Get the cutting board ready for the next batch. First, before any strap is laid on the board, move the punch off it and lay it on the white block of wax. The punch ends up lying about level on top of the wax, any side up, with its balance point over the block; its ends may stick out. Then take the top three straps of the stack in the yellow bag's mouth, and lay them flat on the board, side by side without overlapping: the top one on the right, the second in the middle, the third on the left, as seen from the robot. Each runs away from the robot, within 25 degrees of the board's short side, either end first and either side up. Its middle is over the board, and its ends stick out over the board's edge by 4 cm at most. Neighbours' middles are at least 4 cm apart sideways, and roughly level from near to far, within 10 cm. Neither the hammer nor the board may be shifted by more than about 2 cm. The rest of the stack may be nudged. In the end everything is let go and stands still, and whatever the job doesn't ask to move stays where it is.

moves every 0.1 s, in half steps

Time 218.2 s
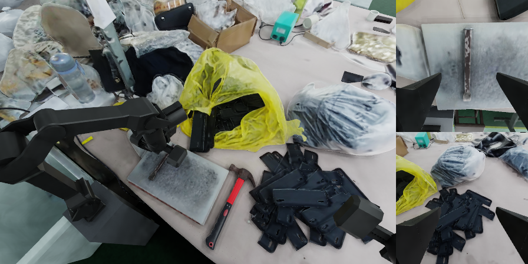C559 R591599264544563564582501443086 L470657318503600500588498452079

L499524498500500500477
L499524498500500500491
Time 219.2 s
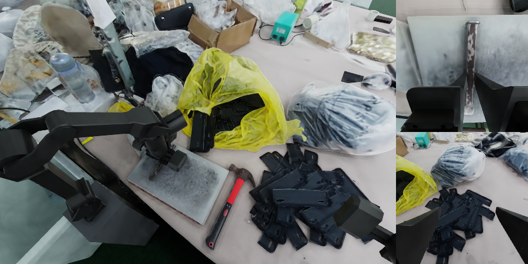C559 R591599264544563564582501443086 L470665318503600500588498452009

L500500500500500500492
L502500499500500500492
L500502500500500500492
L500488500
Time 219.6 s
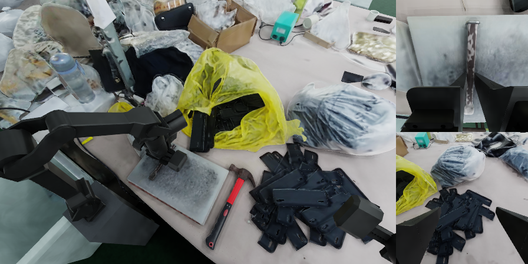C559 R591599264544563564582501443086 L470665318503600500588498452009

L500476500
L479448513498516501492
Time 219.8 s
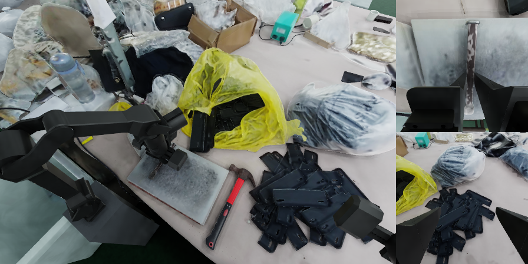C559 R591599264544563564582501443086 L470663318503600500588498452009

L458426525498532504492
L466450519500526503492
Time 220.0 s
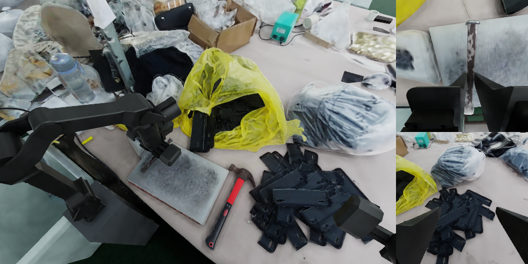C559 R591599264544563564582501443086 L465655320501600498581498441009

L488482505500510500492
hold
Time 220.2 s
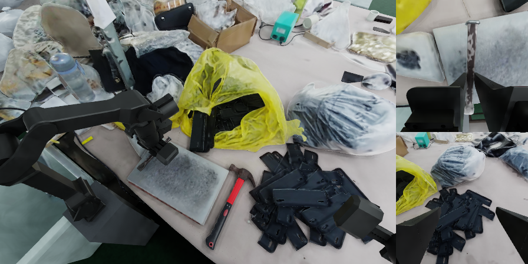C559 R591599264544563564582501443086 L464654321501600499580498440009

hold
hold
L497500505
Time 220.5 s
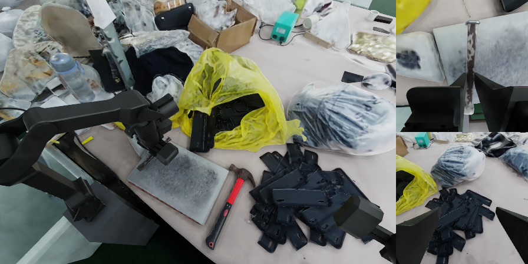C559 R591599264544563564582501443086 L464654321501600499580498440009

L484502521501504502492
L466506540503512500492
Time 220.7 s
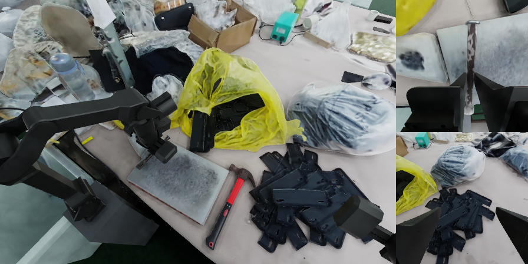C559 R591599264544563564582501443086 L462654323501600499579498439009

L450510553503518500492
L439512558503518500492
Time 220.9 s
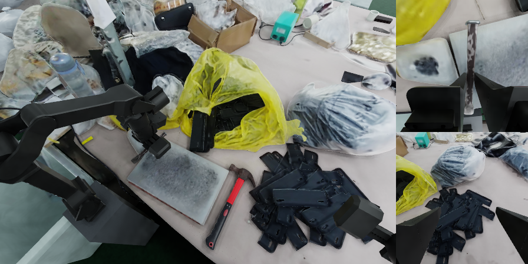C559 R591599264544563564582501443086 L457655329502600499575498434009

L435514556503518500492
L435514547503518500492
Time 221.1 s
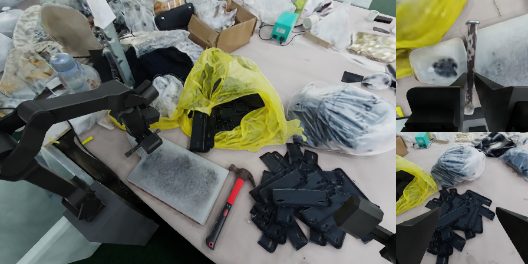C559 R591599264544563564582501443086 L450657334502600500571498429009

L446510536501516502492
L464506520501510502492
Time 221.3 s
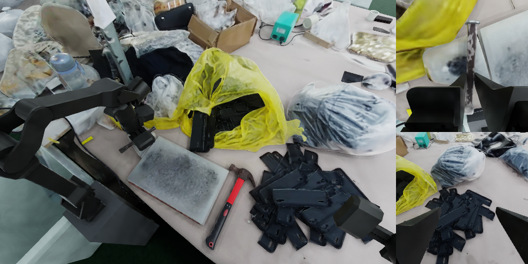C559 R591599264544563564582501443086 L445658337502600500567499426009

L488502508
hold
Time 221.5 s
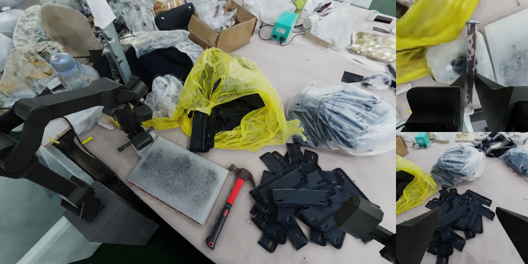C559 R591599264544563564582501443086 L444658338502600500566499425009

hold
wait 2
L500506500
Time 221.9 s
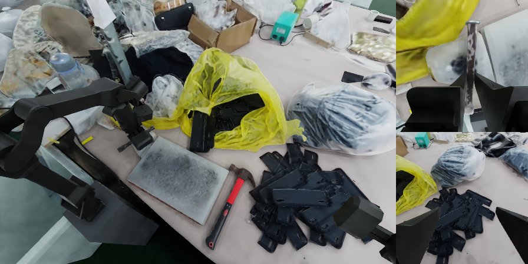C559 R591599264544563564582501443086 L444658338502600500566499425009

L498514501
L498512501
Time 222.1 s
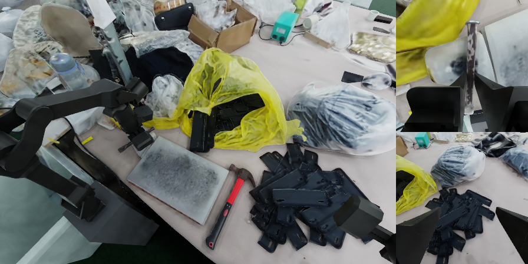C559 R591599264544563564582501443086 L445659338502600501566499425009

L500510500
L500504500500500500520
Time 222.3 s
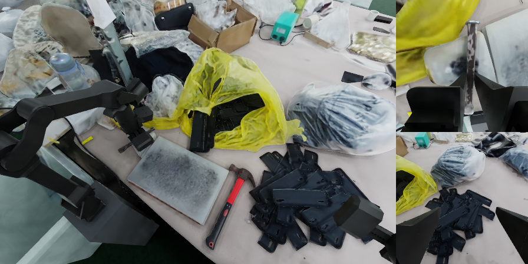C559 R591599264544563564582501443086 L444660338502600500566499425010

L500502500500500500520
L500500500500500500518
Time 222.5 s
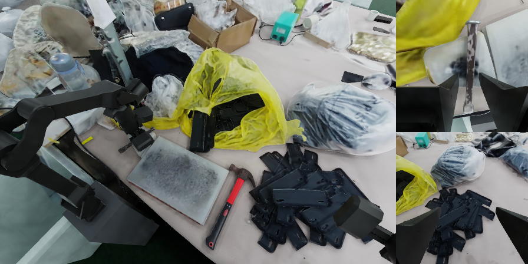C559 R591599264544563564582501443086 L444660338502600501566499425031

hold
hold
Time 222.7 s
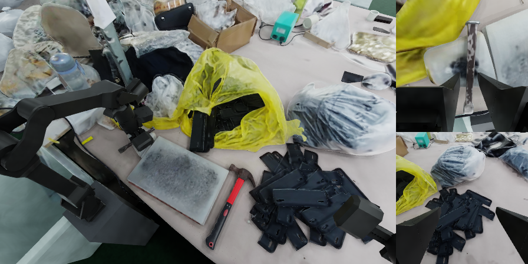C559 R591599264544563564582501443086 L444660338502600501566499425027

hold
hold
hold
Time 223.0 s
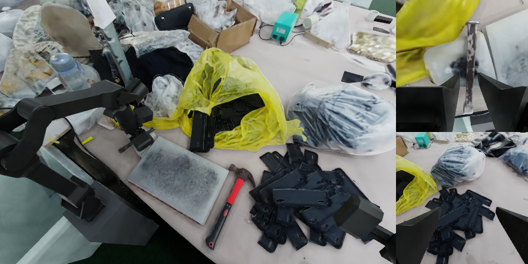C559 R591599264544563564582501443086 L444660338502600501566499425027

L500484500500500500523
L500464500500500500523
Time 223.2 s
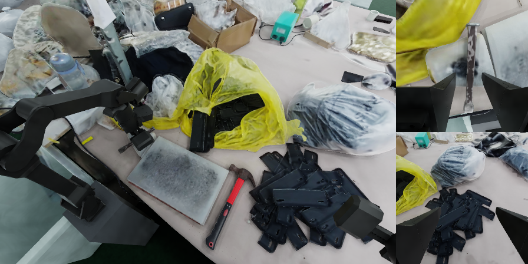C559 R591599264544563564582501443086 L445658338503600501566499425047

L518448503500484494526
L533442501500470487513
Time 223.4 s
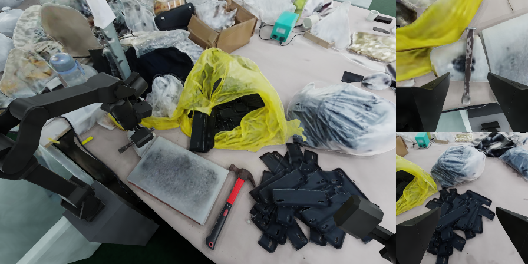C559 R591599264544563564582501443086 L445654338502600501568499427059

L525464502501478489507
L508488501500492497500
